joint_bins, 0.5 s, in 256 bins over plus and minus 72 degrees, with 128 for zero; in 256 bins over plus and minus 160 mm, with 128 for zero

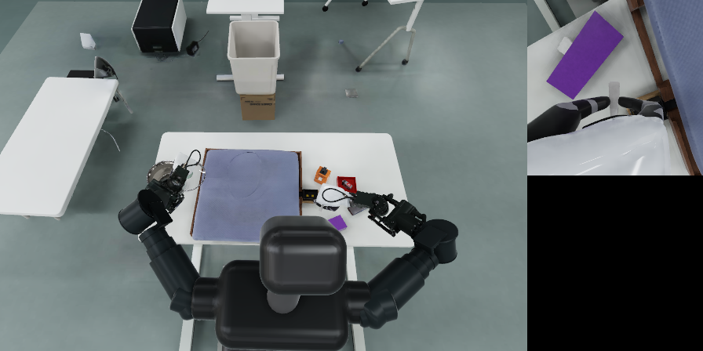R joints 73 -49 -10 82 -113 -18 25, 397 -170 140, 0 0 -100, 41 91 0, 8, tips 9 159 161, 7 186 170, -6 152 121, -27 157 118, -48 161 114. L joints -104 39 56 -72 73 10 10, 525 397 166, 10 24 -96, 92 -39 0, 29, tips 37 124 188, 40 170 194, 43 128 145, 61 132 143, 79 133 137. Camera -109 29 1241, 50 3 -86, 4 -100 -1

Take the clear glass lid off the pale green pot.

128 128 128 128 128 128 128 0 128 128 128 128 128 128 128 128 128 128 128 128 128 128 128 125 115 126 108 137 136 139 0 128 128 128 128 128 128 128 128 128 128 128 128 128 128 128
